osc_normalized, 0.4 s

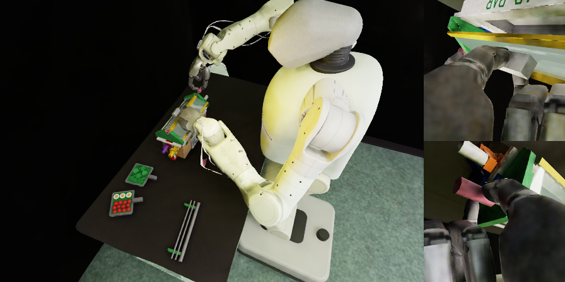R 515 -153 191, -23 18 -96, -96 11 25, 13, tips -29 -86 195, -26 -104 195, -15 -76 100, 4 -80 92, 22 -87 79. L 482 27 183, 28 -65 -70, 95 7 31, 12, tips -29 94 190, -30 113 190, -12 79 98, 5 80 91, 24 86 80. Camera 148 690 863, 22 -61 -76, -94 -34 0

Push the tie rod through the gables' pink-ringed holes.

[0.002, 0.028, 0.002, 0.000, 0.000, 0.000, 1.00, 0.000, 0.000, 0.000, 0.000, 0.000, 0.000, 0.000, 0.000, 0.000, 0.000, 0.000, 0.000, 0.000, 0.000, 0.000, 0.000, 0.000, 0.000, 0.000, 0.000, 0.000, 1.00, 0.000, 0.000, 0.000, 0.000, 0.000, 0.000, 0.000, 0.000, 0.000, 0.000, 0.000, 0.000, 0.000, 0.000, 0.000]
